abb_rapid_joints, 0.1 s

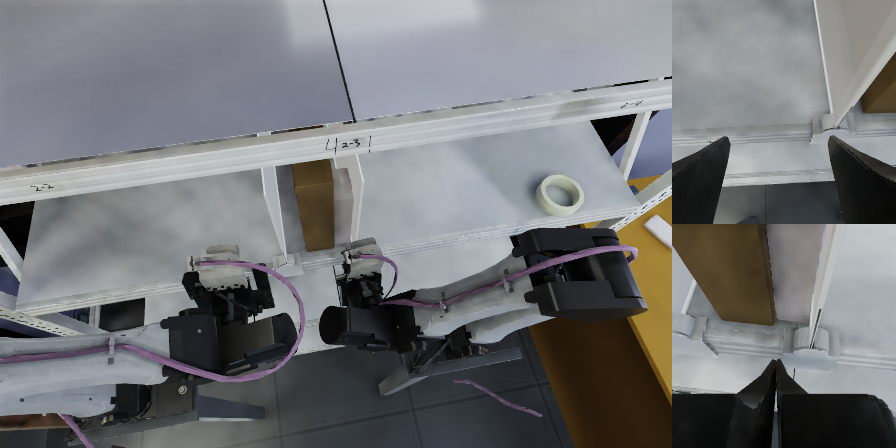R joints 84 73 17 4 68 52, 171 -117 67, 95 12 -30, 11 -99 -3, 0. L joints -87 77 44 -40 -71 -72, 162 84 144, 95 -4 -32, -5 -100 0, 74. Camera -98 -46 808, 44 -8 -90, -18 -98 0
T_ROB_R: MoveAbsJ [83.5,73.4,17.0,3.8,68.3,52.1], vmax, fine, tool0;
T_ROB_R: g_MoveTo 0.0;
T_ROB_L: MoveAbsJ [-86.8,76.9,43.9,-40.0,-70.7,-71.7], vmax, fine, tool0;
T_ROB_L: g_MoveTo 73.8;

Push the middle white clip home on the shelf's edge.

T_ROB_R: MoveAbsJ [82.3,86.6,16.1,7.5,68.6,61.1], vmax, fine, tool0;
T_ROB_L: g_MoveTo 73.4;
